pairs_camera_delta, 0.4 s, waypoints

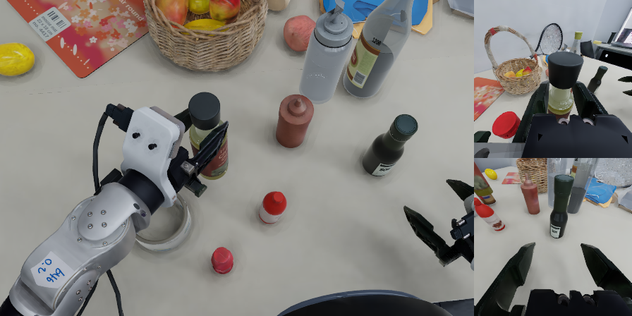R 259 56 610, -45 -56 69, 87 -46 19, 69. L -30 -44 517, 57 -68 46, 82 52 -25, 31. Camera 668, 0 -38 -93

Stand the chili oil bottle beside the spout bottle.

R: position x=+0 y=+0 z=+0 rotation rx=-0.1 ry=+0.0 rz=+0.1 grip=+1 | L: position x=+57 y=-91 z=+82 rotation rx=-1.5 ry=-5.5 rz=-7.9 grip=-10
